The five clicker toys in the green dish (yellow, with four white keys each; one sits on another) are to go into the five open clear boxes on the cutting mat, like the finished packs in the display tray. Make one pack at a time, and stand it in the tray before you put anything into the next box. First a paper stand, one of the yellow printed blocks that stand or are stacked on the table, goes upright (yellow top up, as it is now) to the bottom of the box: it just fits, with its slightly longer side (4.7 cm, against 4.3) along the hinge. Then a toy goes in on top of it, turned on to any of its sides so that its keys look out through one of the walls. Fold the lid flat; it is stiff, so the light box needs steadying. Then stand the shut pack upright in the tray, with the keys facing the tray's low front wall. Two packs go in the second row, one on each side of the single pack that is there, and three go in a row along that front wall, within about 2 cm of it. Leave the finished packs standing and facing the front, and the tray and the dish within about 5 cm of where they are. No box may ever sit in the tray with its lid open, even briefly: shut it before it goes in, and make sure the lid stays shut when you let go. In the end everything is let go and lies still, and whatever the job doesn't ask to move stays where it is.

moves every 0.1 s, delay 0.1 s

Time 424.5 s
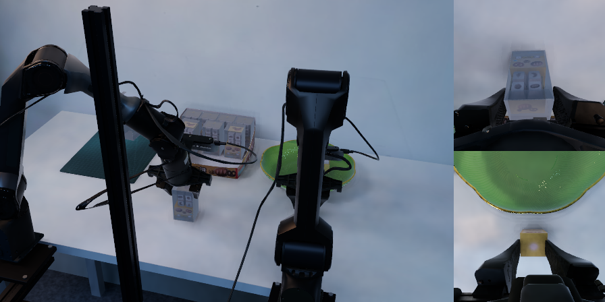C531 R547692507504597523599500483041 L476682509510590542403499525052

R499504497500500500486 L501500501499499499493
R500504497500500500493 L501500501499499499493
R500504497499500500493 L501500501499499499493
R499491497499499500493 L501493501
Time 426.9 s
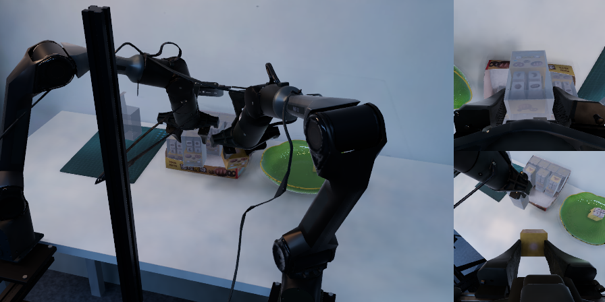C531 R503651504476581553594505534039 L481663540511590543402502521051

R467473497507489504490 L509504538500503500490
R477480499506493503490 L507502526
R479483501505494502490 L507502522500503500490
R480485502504495502490 L508502521
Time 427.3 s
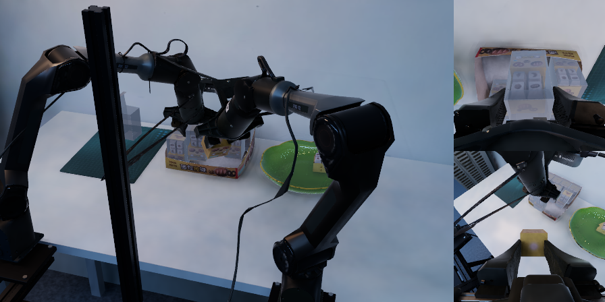C531 R493644503468577556590507543039 L483666551510590542403500524051

R479485503504495502490 L508503521500502499490
R484490503503496501490 L505502517
R488495506502497500490 L504501514500501499490
R490498509 L505499512500501498490
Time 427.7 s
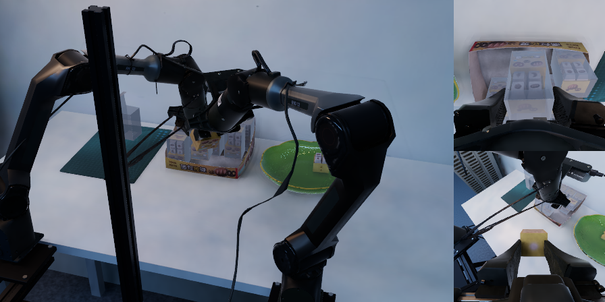C531 R488640503463574557588508547039 L484669557510590542404498526051

R491498510 L505499512
R491498510 L504498511500501498490
R491498509 L504498511
R491498509 L505498510500501498490
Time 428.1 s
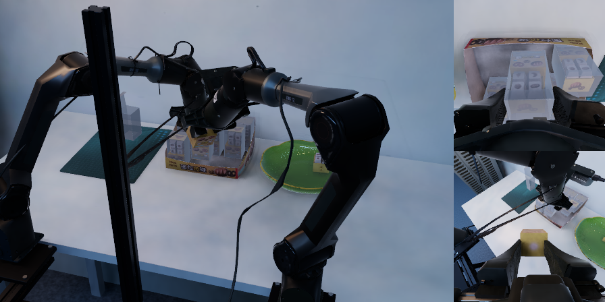C531 R486640506463574556588508547039 L485671560510591541404498528051

R492498509502498500490 L505498510
R493498508 L504497508
R495498505 L503495505
R495498504 L502494504
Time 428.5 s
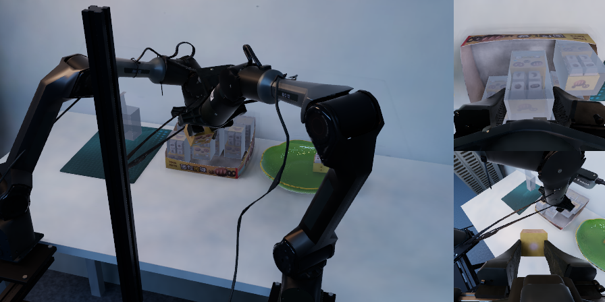C531 R485640508463574556588507548039 L486673562510591541404498529051

R495498503 L502493503
R495498503 L502493503
R495498503 L502493503
R496498503 L502494503
R496498502 L502494503
R495498502 L502494503
R496498503 L502494503
R496498503 L502494503
R496498502 L501494502
R496498502 L501496501
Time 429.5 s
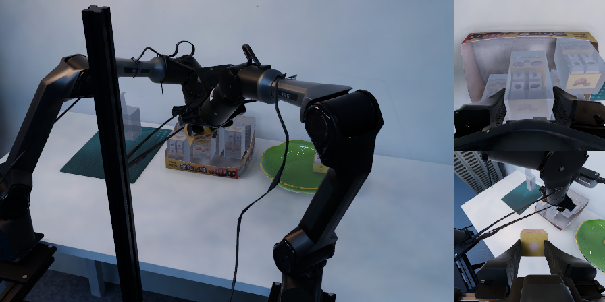C531 R485640508463574556587507548039 L486672562511591541404499528051

R496498503 L500497501
R496498503 L501497500
R495498502 L501496500
R496498502 L501497500
R496498503 L501497500
R496498503 L501497500
R495498502 L501497500
R496498502 L501497500
R496498503 L501497500
R496498503 L501497500
R495498502 L500497500
R496498502 L500497500
R496498503 L500497501
R496498503 L500498500
R496498502 L500498500
R496498502 L500501499
R496498503 L500504499
R496498503 L499505498
R496498502 L499507497
R496498502 L500507497
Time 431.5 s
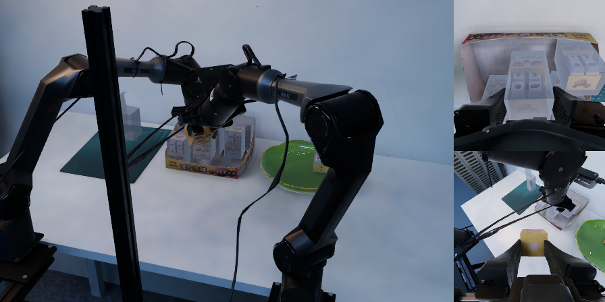C531 R485640508463574556587507548039 L486673562511591540404499528051

R496498503 L500506498
R496498503 L500506498
R496498502 L499507498
R496498502 L500506498
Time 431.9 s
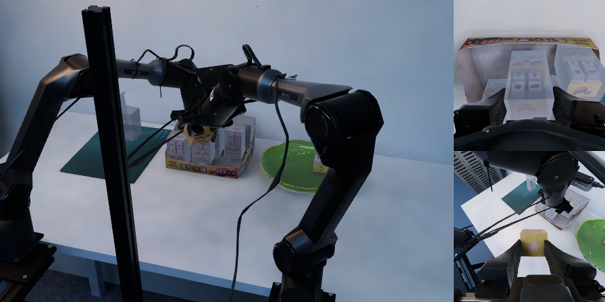C531 R485640508463574556587507548039 L485675561511591540404499528051

R496498503 L500506498
R496498503 L501507497
R496498502 L501506497
R496498502 L502507498
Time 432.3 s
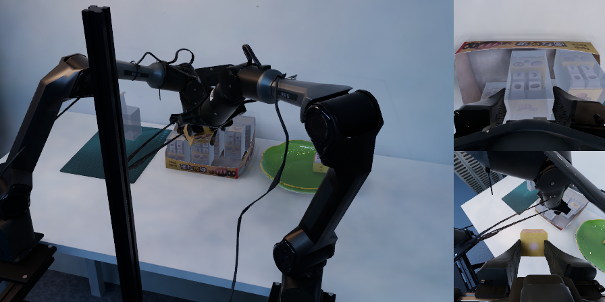C531 R485640508463574556587507548039 L485677561511591540404500527051

R496498503 L502508498
R496498503 L502508498
R496498502 L502510497
R496498502 L502511498
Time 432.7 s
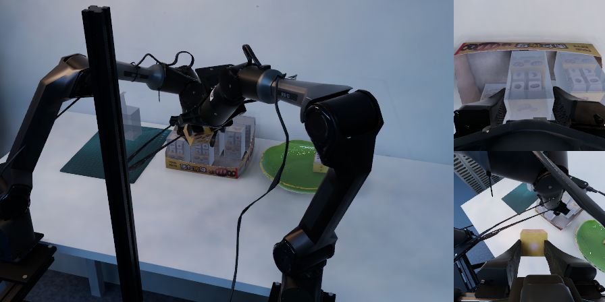C531 R485640508463574556587507548039 L485678561512591541404500527051

R496498503 L502511497
R496498502 L502513497
R496498502 L501515497
R496498503 L501515497
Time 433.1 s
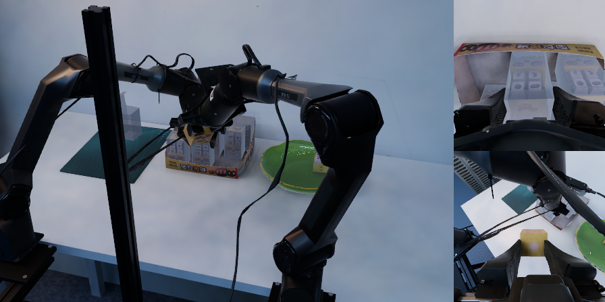C531 R485640508463574556587507548039 L485680561512590541404501527051

R496498503 L501515497
R496498502 L501515497
R496498503 L501514497
R496498503 L501517497
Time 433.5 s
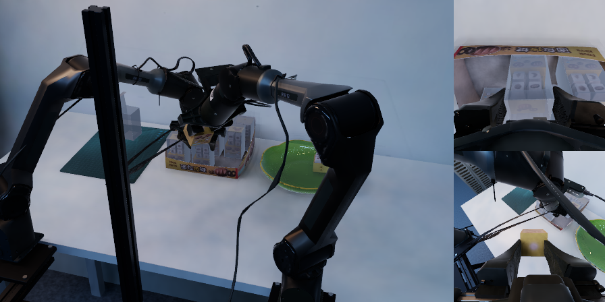C531 R485640508463574556587507548039 L485681561512590541404500527051

R496498502 L500500500500500500490
R496498503
R496498503
R496498502 L500502499
R496498502 L501502499500500500514
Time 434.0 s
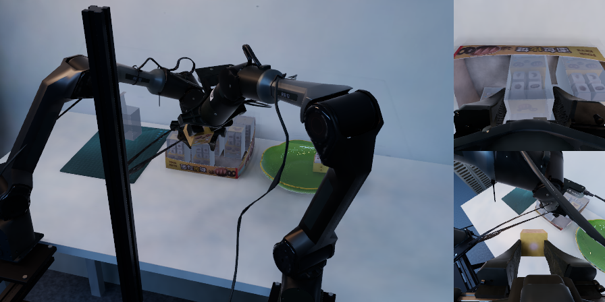C531 R485640508463574556587507548039 L485681561512590542404500527051

R496498503 L501502499500500500508
R496498503 L500502499
R495498502 L500502499
R496498503 L500502499
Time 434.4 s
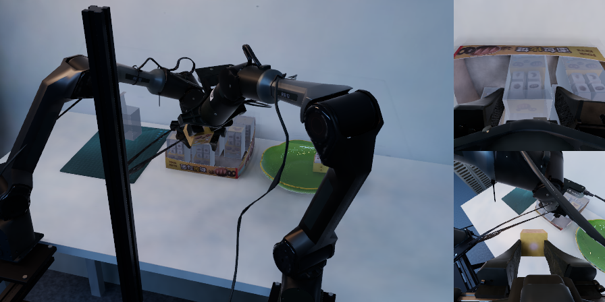C531 R485640508463574556587507548039 L485681561512590542404500527059

R496498503 L500502499
R496498502 L500502499
R496498502 L498491494
R496498503 L496479488
R496498503 L491470486500501499509
R496498502 L487466484501503499509
